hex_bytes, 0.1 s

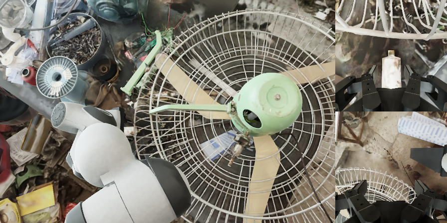R 540 822 51, 1 100 1, -4 1 -100, 85. L -315 1115 186, 34 94 0, 4 -1 -100, 48. Camera 1140, -15 96 22, 99 15 0

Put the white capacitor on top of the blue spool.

8008008008008008000048008008008008008006F7
